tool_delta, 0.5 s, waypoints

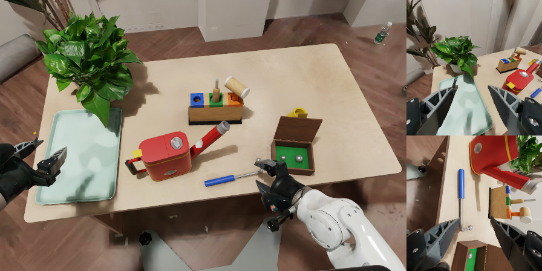R 168 733 279, -47 61 64, -11 -76 64, 61. L -348 550 269, 25 50 83, 96 0 -28, 59. Camera 817, 0 88 48, 100 0 0

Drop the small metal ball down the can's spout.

R441483475510488567501 L500500500500500500501
